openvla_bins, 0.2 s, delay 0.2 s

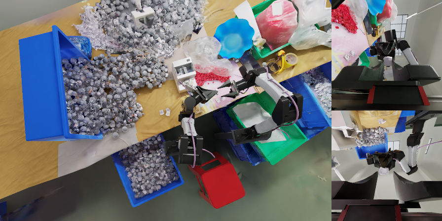R 317 -106 940, -89 36 28, 31 93 -22, 49. L 275 -104 934, 77 -62 12, 1 -19 -98, 24. Camera 1117, 0 -16 -99

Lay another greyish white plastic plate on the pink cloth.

124 129 127 129 128 128 140 128 128 128 128 128 128 40
